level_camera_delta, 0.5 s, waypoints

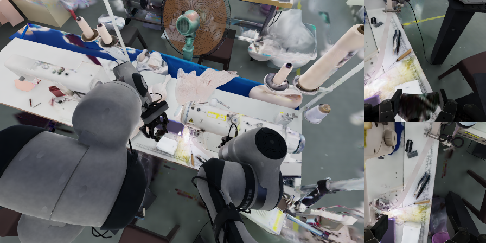R 143 679 152, -11 99 12, -23 10 -97, 89. L -99 759 280, 37 78 -51, -68 -16 -72, 62. Camera 920, 0 91 42, 100 0 0

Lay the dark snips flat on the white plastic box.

R500500500500500500500 L528552493501512486460
